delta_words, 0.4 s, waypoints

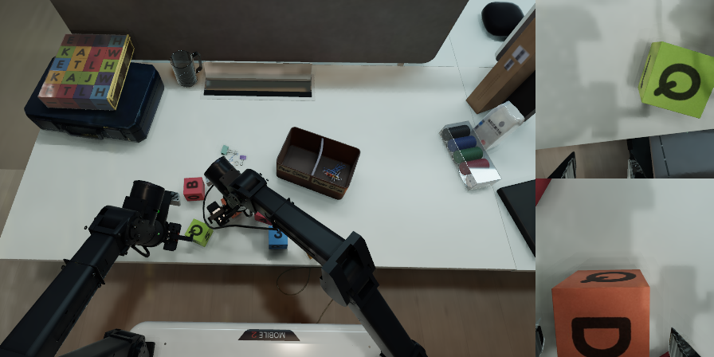R -89 843 319, -18 95 24, 80 0 60, 75. L -251 792 216, 3 98 19, 99 0 -17, 29. Camera 895, 0 91 42, 100 0 0

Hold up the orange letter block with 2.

R left 2 down 14 away 4 tipaway 0 open 1 L right 0 tipaway 0 close 1
